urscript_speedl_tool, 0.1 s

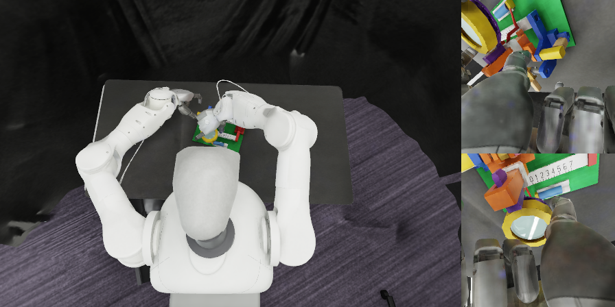R -75 1122 448, -4 98 20, 97 -1 26, 83, tips -51 -53 201, -48 -150 198, -17 -77 100, 3 -78 93, 23 -84 83. L -137 1128 553, 34 93 -15, 9 13 99, 65, tips -52 59 201, -51 135 201, -20 75 101, 1 77 96, 18 80 85. Camera 1240, 1 95 30, 100 -1 0

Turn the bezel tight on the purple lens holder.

speedl(in_tool([0.002, -0.003, -0.002, 0.11, 0.30, -0.50]), a=5) # right
rq_move(30) # right
set_thumb([0.000, 0.000, 0.000]) # right
set_index([0.000, 0.000, 0.000]) # right
set_middle([0.000, 0.000, 0.000]) # right
set_ring([0.000, 0.000, 0.000]) # right
set_little([0.000, 0.000, 0.000]) # right
speedl(in_tool([0.000, 0.000, 0.000, 0.00, 0.00, 0.00]), a=5) # left
rq_move(75) # left
set_thumb([0.000, 0.000, 0.000]) # left
set_index([0.000, 0.000, 0.000]) # left
set_middle([0.000, 0.000, 0.000]) # left
set_ring([0.000, 0.000, 0.000]) # left
set_little([0.000, 0.000, 0.000]) # left
